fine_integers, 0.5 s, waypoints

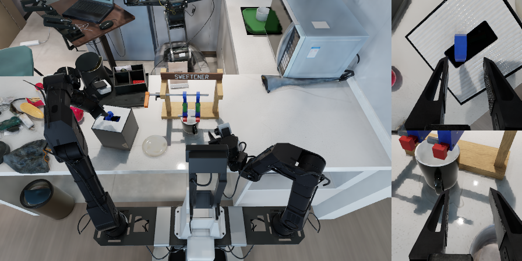R 314 -58 151, 90 32 -31, 34 -94 0, 37. L 375 381 213, 37 -25 -90, -73 -67 -12, 33. Camera -172 32 904, 55 -2 -84, -1 -100 1
31378,-5753,15101,-23523,-4035,-17104,3719,37541,38102,21344,27214,-12404,6866,3275

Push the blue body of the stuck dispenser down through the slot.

31374,-5735,15100,-23524,-4030,-17107,3760,37524,38584,20326,27091,-12637,6713,3172
